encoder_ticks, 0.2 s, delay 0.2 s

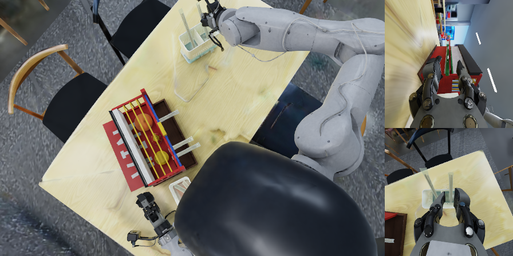R joints -42 -10 34 -102 1 40 25, 495 -486 210, 66 -24 -71, -35 -94 -1, 21. L joints 120 -95 -90 -91 4 -39 -18, 299 155 98, 95 -30 -1, 1 0 100, 33. Camera 196 -3 1179, 10 -13 -99, -80 -60 0
1573,1938,2430,887,2065,2505,2338,21,3413,965,1027,1013,2092,1607,1839,33

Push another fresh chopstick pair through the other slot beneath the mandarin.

1576,1917,2422,920,2041,2484,2340,21,3413,965,1027,1013,2092,1607,1839,33
